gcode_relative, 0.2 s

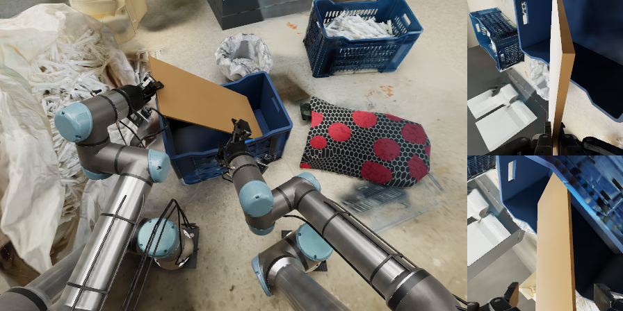R 306 36 352, 88 28 -38, -47 53 -71, 87. L 406 247 448, 81 -34 -48, -20 61 -77, 8. Camera -159 -7 1038, 48 2 -88, 2 -100 -2

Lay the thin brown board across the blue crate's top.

T1 G91 G1 X0.0 Y0.1 Z0.3
T2 G91 G1 X0.0 Y0.0 Z0.0 A0.0 B0.0 C0.0 S0.2
